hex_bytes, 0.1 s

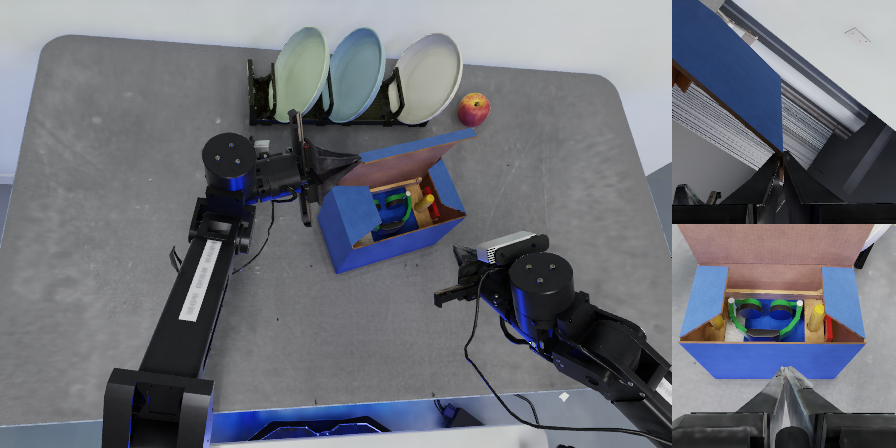R 289 604 204, -25 67 70, 94 0 33, 0. L 125 573 323, 94 0 33, -20 -80 57, 3. Camera 860, 16 92 36, 99 -17 0

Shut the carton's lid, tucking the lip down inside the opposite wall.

800800800800800800FFF7A079A7FE7F97FCA33FFF
